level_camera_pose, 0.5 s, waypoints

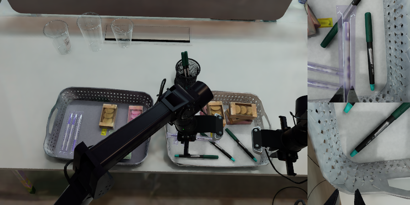R 368 768 259, -14 99 1, 12 1 99, 16. L 126 769 310, 29 96 0, -11 3 -99, 8. Camera 870, 1 87 49, 100 -1 0
R592692315486599501512501599016 L532692328529596500489503401008

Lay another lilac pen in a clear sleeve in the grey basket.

R592692315486599501512501599015 L532691328530595499488503401002
